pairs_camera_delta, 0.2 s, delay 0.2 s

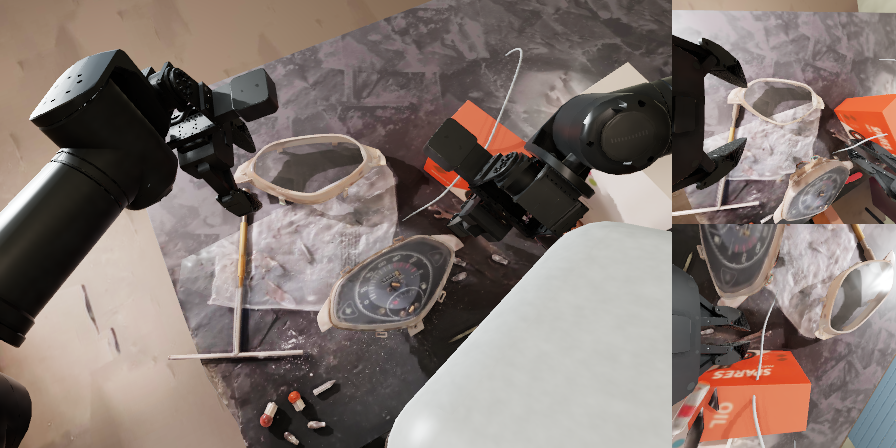R 200 -15 768, -8 6 100, 64 -76 9, 19. L -122 -69 759, 37 28 88, 16 92 -36, 92. Camera 772, 0 -32 -95

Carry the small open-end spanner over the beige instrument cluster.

R: position x=-3 y=+1 z=+15 rotation rx=-3.4 ry=+3.3 rz=-1.1 grip=-1 | L: position x=-7 y=-41 z=+17 rotation rx=+2.1 ry=-0.6 rz=+14.3 grip=-1
